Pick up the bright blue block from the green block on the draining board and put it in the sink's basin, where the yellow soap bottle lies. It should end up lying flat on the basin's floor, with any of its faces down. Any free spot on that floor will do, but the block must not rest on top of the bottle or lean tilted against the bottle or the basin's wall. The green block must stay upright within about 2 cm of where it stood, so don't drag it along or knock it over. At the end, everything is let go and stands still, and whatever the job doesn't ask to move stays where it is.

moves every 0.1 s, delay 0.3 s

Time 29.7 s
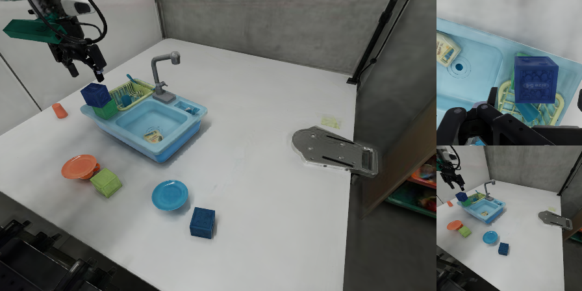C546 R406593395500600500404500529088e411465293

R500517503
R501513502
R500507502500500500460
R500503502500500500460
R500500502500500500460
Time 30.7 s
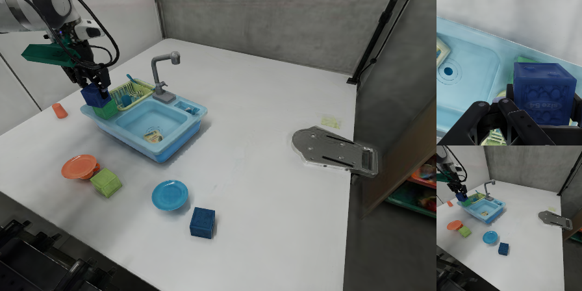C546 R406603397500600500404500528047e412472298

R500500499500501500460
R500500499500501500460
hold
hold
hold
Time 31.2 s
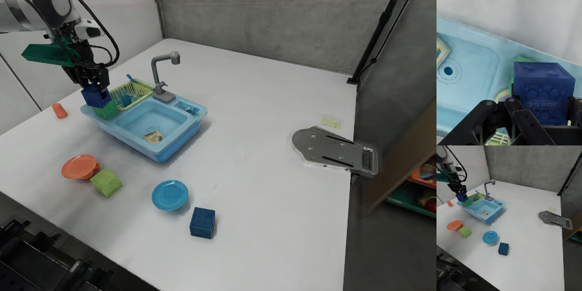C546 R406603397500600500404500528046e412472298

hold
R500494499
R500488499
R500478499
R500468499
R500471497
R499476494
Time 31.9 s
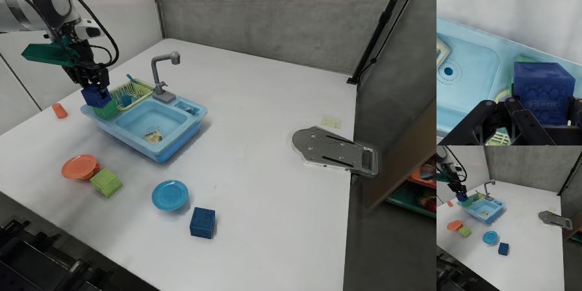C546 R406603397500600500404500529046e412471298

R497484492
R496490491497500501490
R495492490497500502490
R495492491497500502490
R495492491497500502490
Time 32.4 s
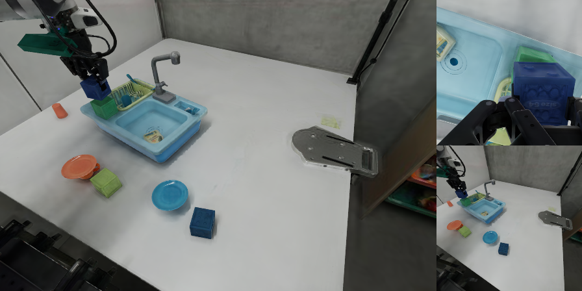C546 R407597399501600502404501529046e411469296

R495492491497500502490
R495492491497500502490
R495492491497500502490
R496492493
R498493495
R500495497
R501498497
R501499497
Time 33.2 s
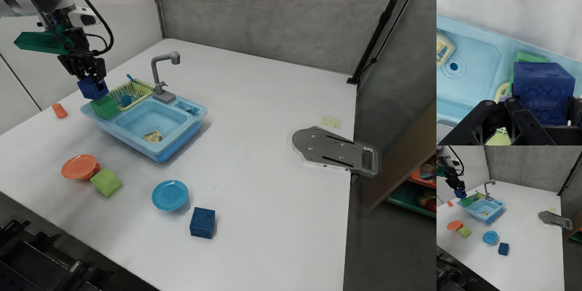C546 R405596397501600500404501529046e411468296

R501500497
R501500497
R500500497
R500500497
R500500497
R500500497
R500500497
R501500498
R501500498
R500500498
hold
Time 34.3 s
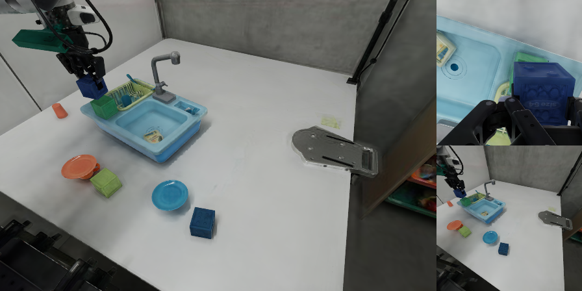C546 R406595397500600500404500529046e411468295

hold
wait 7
R509499500500493500490
R518499499500487500490
R532499498500483500490
R542499497500481500490
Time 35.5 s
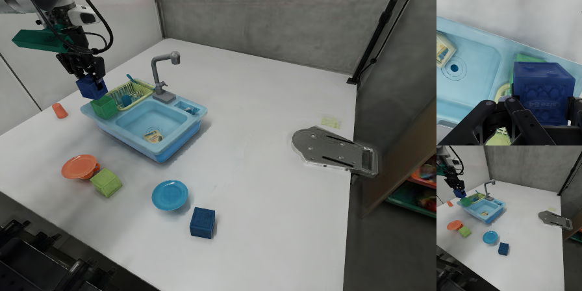C546 R406595396500600499404500527046e412468295

R543499497500482499490
R544502498500482499490
R544506499500482499490
R544509500500481498490
R540521502500481498490
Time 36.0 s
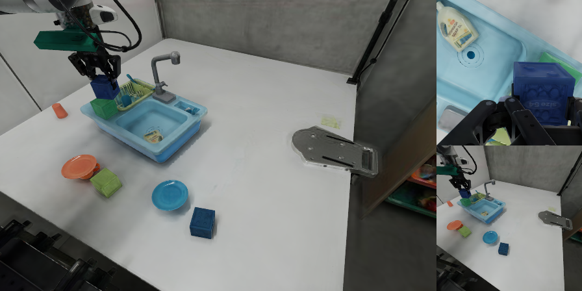C546 R420595395499600500400499506046e417468293

R535533504500480498490
R531543507500480499490
R522551512501481499490
R516556516502482499490
R512559517503483499490
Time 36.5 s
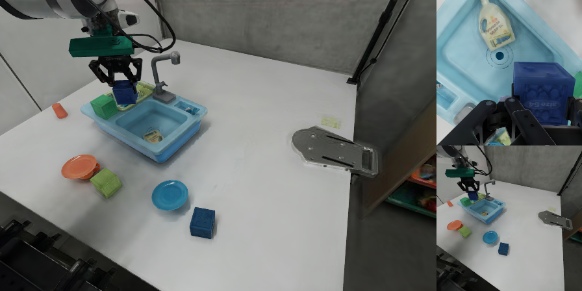C546 R434599391499600498402499482046e423470292

R509557518503485499490
R508552517503488498490
R509545517503491498490
R508538517503493497490
R508533516503495497490
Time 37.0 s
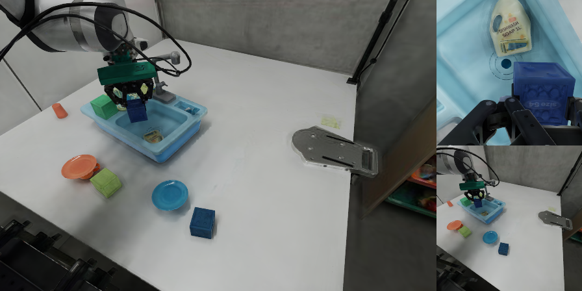C546 R436616390498600498407497463046e428479297

R508525516502496497490
R508523515502497497490
R507521515502498497490
R507521514502498496490
R507522513502498496490
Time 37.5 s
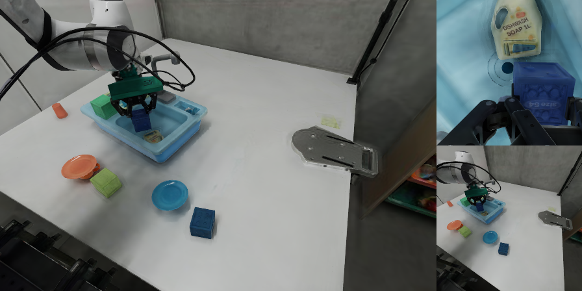C546 R436624391497600498409496459046e431486300

R507523513502498496490
R507523513502498496490
R507521513502499496490
R507518513502499496490
R506515513503499496490
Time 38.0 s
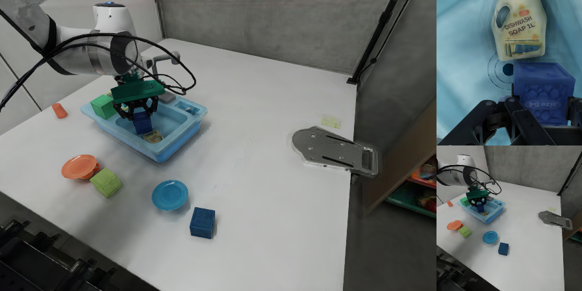C546 R437628391497600498409496458046e431488301

R506513513503499496490
R506512512502499496490
R506512511502499496490
R506512511502499496490
R506512511502499496490
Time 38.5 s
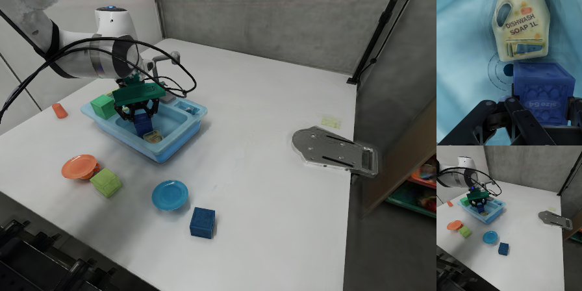C546 R437629392497600498409496458046e431489302

R506512511502499496490
R506512511502499496490
R505512510501499497490
R503509508
R502505505
R502502504
R502502503
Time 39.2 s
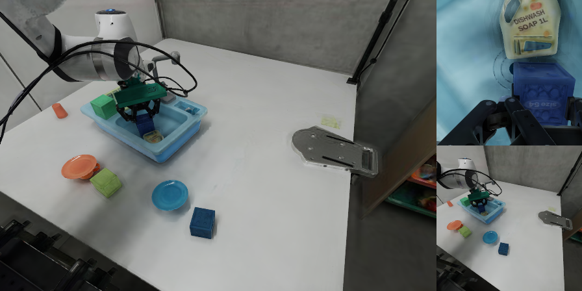C546 R438631394499600499410499456046e431491303

R502502502
R501502502
R501502501
R501501501
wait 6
R501501500500501500540
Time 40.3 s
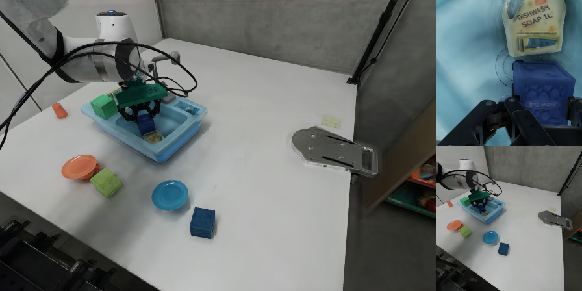C546 R438632394500600499410499456046e430492303

R501501500500500500540
R501501500500500500540
R500500500500500500535
R499500499500500500525
R499499499500500500517
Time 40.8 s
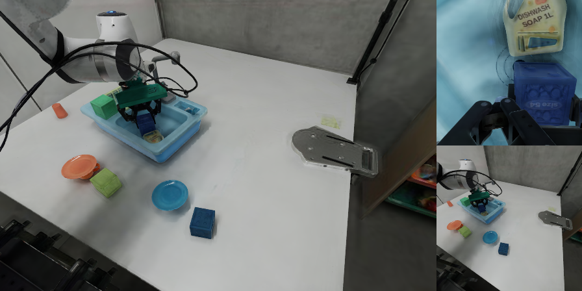C546 R438632395500600500410500457062e431492304

R499499499500500500508
R499498499
R499498499
R499499499
R499499499
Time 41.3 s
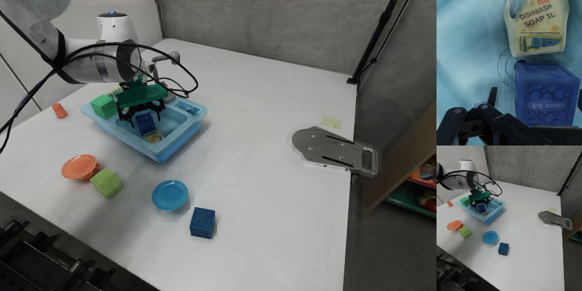C546 R438632395500600500410500457087e430492303

R499499499
R499499499
R499499499
R499490499
R499482499
R499464498
R498447497
R497433494
R494426488
R493434483497500503500
R492446480497500503500
R492466479497499503500
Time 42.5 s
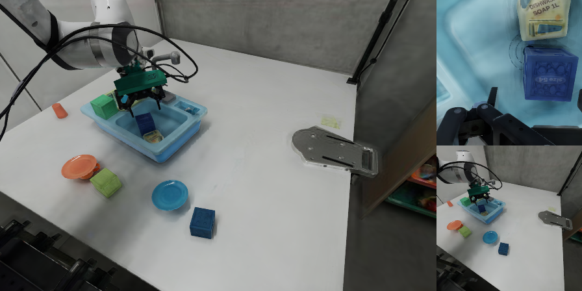C546 R440618399503600502410503457087e429486301

R492482479497499504500
R491492480497499504500
R492495482497499504500
R492494484497498504500
R492493486498498504500
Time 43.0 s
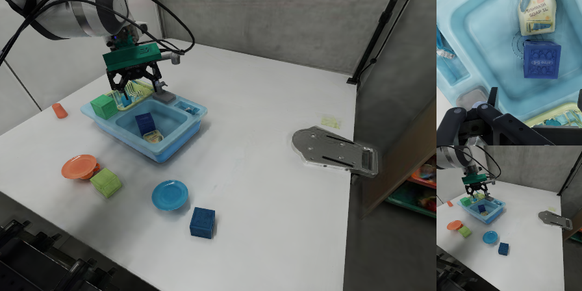C546 R440606399504600502409504458087e427478297

R493492486498498504500
R493492486498498504500
R493492486498498504500
R493492486498499504500
R492492486498499504500
R494493487498499503500
R495493489498499503500
R495494490498499503500
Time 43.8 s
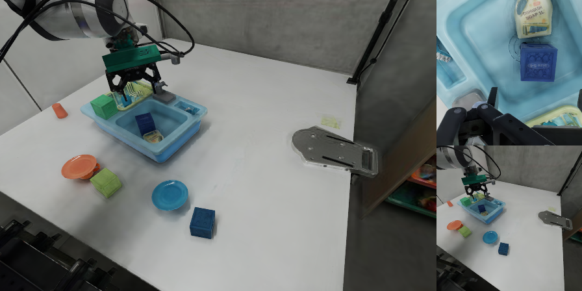C546 R440606397502600502409503458087e427478296

R495494490498499503500
R495494490498499502500
R495494491498499502500
R495494491498499502500
R495494491498499502500
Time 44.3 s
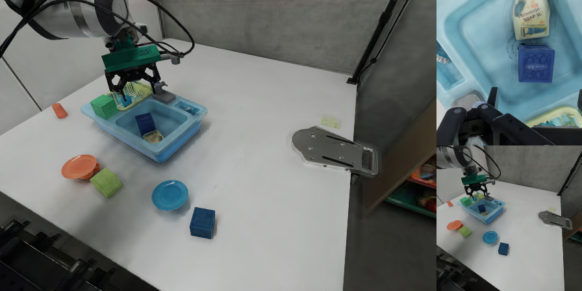C546 R439606397502600501409502458087e428477296

R495494491498499502500
R495494491499499502500
R496494492
R498496494
R499497495
R499498496
R499499497
R499499498
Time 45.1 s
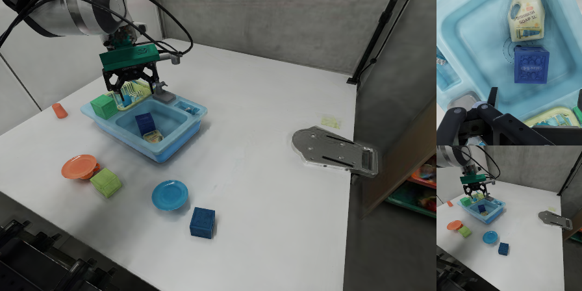C546 R438605395501600500409501458087e427476295

R499499498
R499499498
R499499498
R499499498
R499499498
R499499498
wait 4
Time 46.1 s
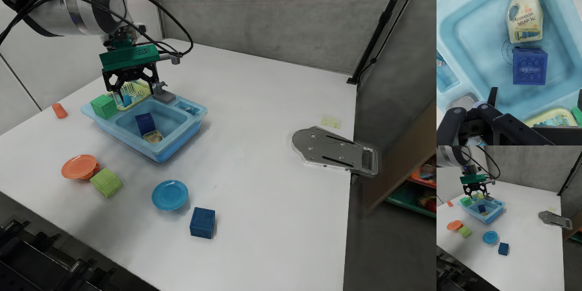C546 R438605394500600500410500457087e428475295

hold
hold
hold
hold
hold
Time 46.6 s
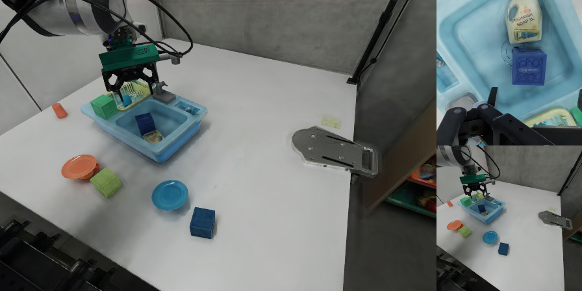C546 R438605394500600500410500457087e428475294

done
